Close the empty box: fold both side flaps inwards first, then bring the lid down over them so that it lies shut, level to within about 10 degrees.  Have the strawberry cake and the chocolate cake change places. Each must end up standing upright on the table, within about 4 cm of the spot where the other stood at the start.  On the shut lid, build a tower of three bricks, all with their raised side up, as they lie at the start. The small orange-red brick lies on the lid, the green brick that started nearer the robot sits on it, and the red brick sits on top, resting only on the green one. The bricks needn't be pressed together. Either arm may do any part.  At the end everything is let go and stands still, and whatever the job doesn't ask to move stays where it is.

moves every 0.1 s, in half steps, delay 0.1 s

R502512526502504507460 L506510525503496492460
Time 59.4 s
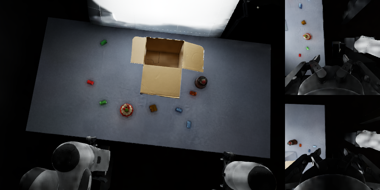C577 R576751235501600499492499400085e566666118 L455751248501600498489498401085e440666131

R503524554506508513460 L513520553503492486460
R504536580508512520460 L518532576503488480460
R506546593507514523460 L522542590502488477460
R505550601506514525460 L523546599500488475460
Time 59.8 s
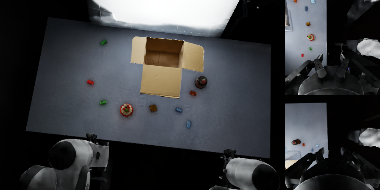C577 R576752241496600504488503401057e567664122 L456752253507600502493503400059e440664135

R504552603506512525460 L526548602500488475460
R504550605506510525460 L526546602500490475460
R503550607506510525467 L528546603500490475463
R503550607506510525476 L527544605500490475472
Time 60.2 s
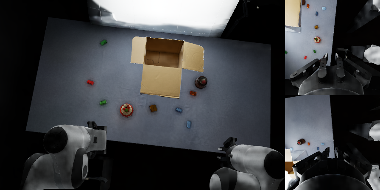C577 R577759254485598509480506402019e570660136 L459757266519598505501505400024e441660149

R503550607507510523486 L525544604502490475481
R505552608507510523500 L525546606502490475489
R505552608509512524500 L525548606504490476500
R507552608509512522500 L523548605503490478500
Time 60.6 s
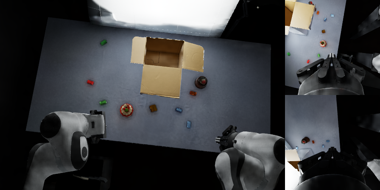C577 R577764267473595514473507404002e572658151 L462762279531595509508507401001e441658163

R509552609509512522500 L523548605503490478500
R509552609509510522499 L523548605503490478499
R509552609510510520499 L522548607503490478499
R511554610510510520499 L521550609505490479499
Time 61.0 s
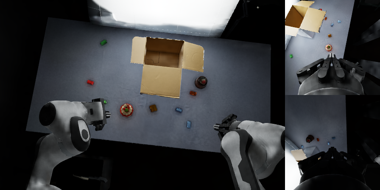C577 R577770281463590521466508406002e573659166 L466767292542590513515507401001e443659178

R511556610508512520499 L521550609505490479499
R511556610508512520499 L521552609505490479499
R513556610510512520499 L520552608505490479499
R513556610510512520499 L519552610505490479499
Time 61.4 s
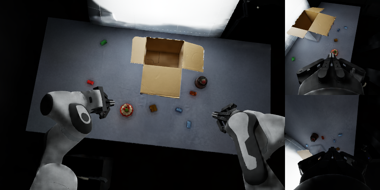C577 R578775294455585528459508409002e574662180 L469772306552584518522507403001e446662191

R515554609510510520499 L517552610505488479499
R513554608509510522499 L515552609505488479499
R509552607510510525499 L516550607503490478499
R508552606510510527499 L518550606504490476499
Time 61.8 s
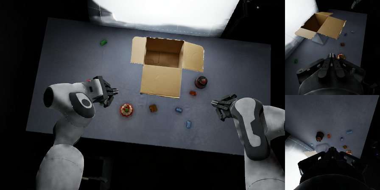C577 R579782308449578536451508413002e575668194 L472777319558577525530507405001e448667204

R506552606510510527499 L521548605505492474499
R505552608510510525499 L523548605505492474499
R506550610512510525499 L523548605505492474499
R506550610512508525499 L522548607505490472499
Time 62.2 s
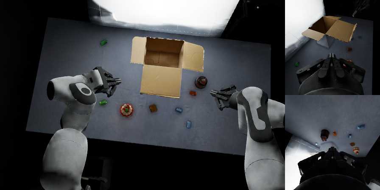C577 R580788321444571543444506417002e577677205 L475782332565570530537506407001e449674216

R507550608512508525499 L522548607507490473499
R508548604512508525499 L520546602507492475499
R507544596511508523499 L519542593506494477499
R505538582510506520499 L516536582505494479499
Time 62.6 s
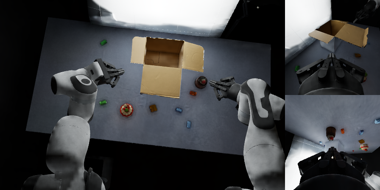C577 R581793334439562549439503421002e581686215 L478788345570562536543503410001e449683226

R502526560507504515499 L511526559505496485499
R501520551508504513499 L510522550505498487499
R501516545507502511499 L508518543504498489499
R500514542507502511499 L509516541504498489499
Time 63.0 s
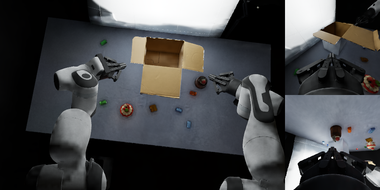C577 R582797342437557553436502423002e583693220 L479791353572557539546502411001e448690231

R501514539507502511499 L508516537504498489499
R503514535507502511499 L508516532504500489499
R502514532505502510499 L507518530504500489499
R502514530505502510499 L507516530504500489499
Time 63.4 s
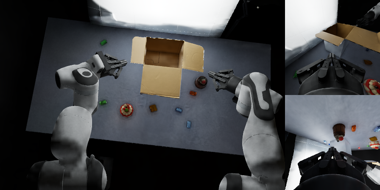C577 R582798346437555555435501424002e584697222 L480792357573554541548501412001e448693234

R500514530505502510499 L505516529503498491499
R500512525505502510499 L505514523503500492499
R500510519504500508499 L504512518503500492499
R499506515504500508499 L504510514502502494499
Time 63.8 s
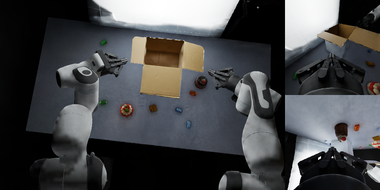C577 R582800348436553556434501425002e585699223 L480793359574552542549501413001e447695235

R501504511502500507499 L502510511502502494499
R499502510502500507499 L503508510502502494499
R499504508502500505499 L501508509
R499504508 L502508507
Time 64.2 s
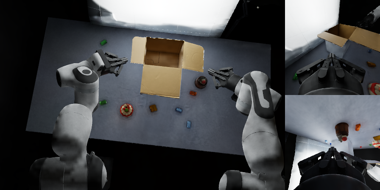C577 R582800349436552557434500425002e585700224 L481793360575552542549500413001e447696236

R500504506 L500508506
R501502504 L501504503
hold
hold
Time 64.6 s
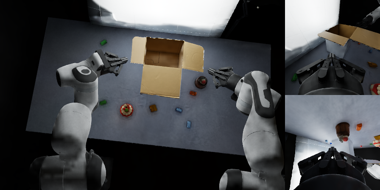C577 R582800350435550557434499425002e586702224 L481794361576550542548500412001e446698237

hold
hold
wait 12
R473498505 L523496502
R446498515 L547494504
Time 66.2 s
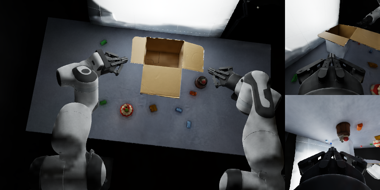C577 R582800350435550557434500425002e586702225 L481794361576550542548500412001e447698237

R427486521 L565484508
R419478527 L574476513
R441452524 L552458514
R468428519 L531444515497494503499
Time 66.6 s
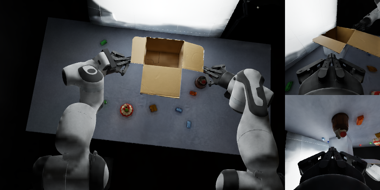C577 R572799352433549556436500423002e583701225 L489792361578549540546501411001e449697237

R492410512496506499499 L512436515497492503499
R504402506496506499499 L502434511497494503499
R501404498494504498499 L507442505496494505499
R494410492492502497499 L511450499494496504499
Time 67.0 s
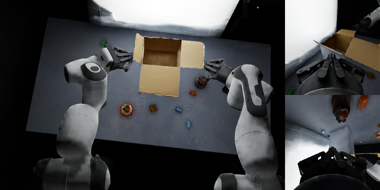C577 R568786356433547558435501424002e581697223 L493781363578547542547501412001e450694234

R481416489491502497499 L522460493493498508499
R469420487491502497499 L530468492490498511499
R451428489489502494499 L539478490488498515499
R442436490488502492499 L546484490487496519499
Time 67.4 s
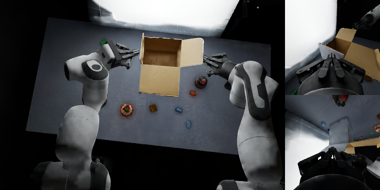C577 R566772357433547558435501424002e579691219 L496774363577548542547501412001e452691232

R432450494487502489499 L549496492486496523499
R427462496486504487499 L549504494485496524499
R422480498484504484499 L546518495485496526499
R420494500481506481499 L544526501484494528499
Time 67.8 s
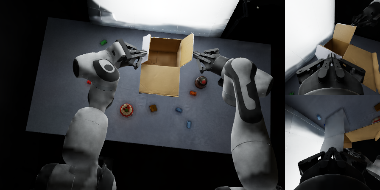C577 R555763357433550555436500423002e574687216 L504772361574556538546500411001e456689230

R421512502481506481499 L536534506486494527499
R423522507482506479499 L530538510490494524499
R433538511484506480499 L524544517491494520499
R439552517486506480499 L518552521492494518499
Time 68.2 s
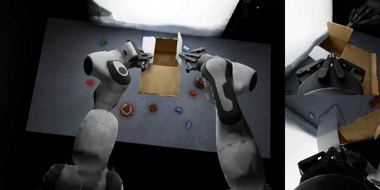C577 R541764356437559551437499423002e568686216 L510775358567565535546499411001e461689229

R452568522487506483499 L510544525495494515499
R464580526487508483499 L505532527498494512499
R478584526489508483499 L501520528499496508499
R488582528491508484499 L500512525500496506499
